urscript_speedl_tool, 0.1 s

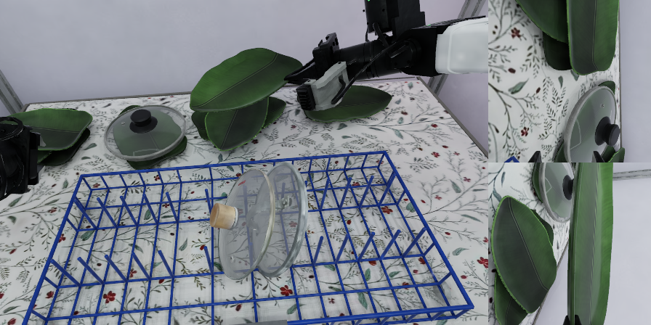R 77 304 498, -85 41 34, -34 -91 24, 2. L -374 364 371, -12 67 73, 11 -73 68, 36. Camera 486, -3 73 69, 100 3 0

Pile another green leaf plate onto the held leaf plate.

speedl(in_tool([0.000, 0.000, 0.000, 0.00, 0.00, 0.00]), a=5) # right
rq_move(255) # right
speedl(in_tool([0.083, -0.046, 0.056, 0.04, 0.03, 0.00]), a=5) # left
rq_move(157) # left
